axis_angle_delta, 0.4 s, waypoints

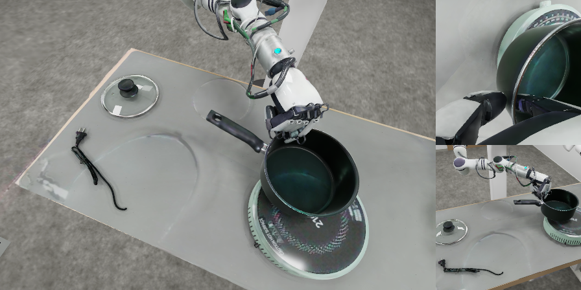R 566 156 154, 37 15 -92, 85 34 40, 4, tips -5 54 156, -4 83 158, -13 67 90, -30 69 81, -48 69 74. Camera 802 -5 559, -46 1 -89, -2 100 2

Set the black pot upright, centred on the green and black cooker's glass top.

position: 4.3 2.2 -0.4; rotation: -0.27 -0.53 -0.80 0.8; gripper: 0.0; thumb: 0.0 0.0 0.0; index: 0.0 0.0 0.0
